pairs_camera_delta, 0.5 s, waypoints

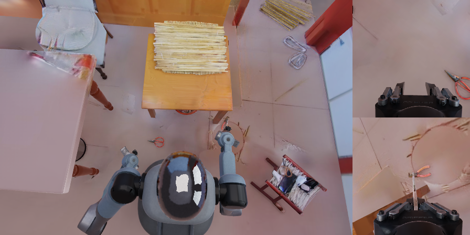R 361 84 1381, 24 -17 95, -49 82 27, 8. L -339 270 1428, -20 1 98, 82 -54 18, 45. Camera 1706, 0 -29 -96

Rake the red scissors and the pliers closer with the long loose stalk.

R: position x=-10 y=+49 z=-16 rotation rx=-0.2 ry=-2.1 rz=-3.3 grip=-8 | L: position x=+0 y=+0 z=+0 rotation rx=+0.0 ry=+0.0 rz=+0.1 grip=-1
